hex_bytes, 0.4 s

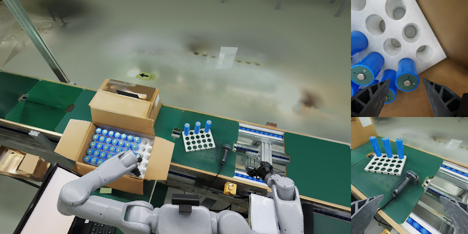R 457 1095 406, -26 60 75, 95 2 31, 82. L -277 1209 404, -5 99 15, 66 14 -74, 50. Camera 1354, 0 83 56, 100 0 0

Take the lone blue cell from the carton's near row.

8008008008008008000158338089457FA7FB7FF6A4
